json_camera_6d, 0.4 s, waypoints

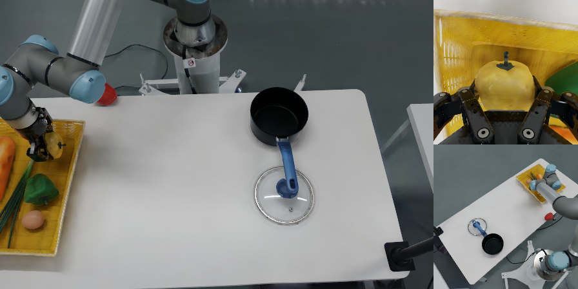R -472 6 1037, -1 45 89, 7 89 -45, 67. Camera 1009, 0 -45 -89
{"arm": {"position": [-0.472, 0.006, 1.037], "rotation": [0.998, -0.060, 0.037, 0.070, 0.892, -0.447], "gripper": 0.067}}

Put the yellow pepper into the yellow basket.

{"arm": {"position": [-0.472, 0.020, 1.065], "rotation": [0.997, -0.063, 0.038, 0.073, 0.890, -0.449], "gripper": 0.027}}
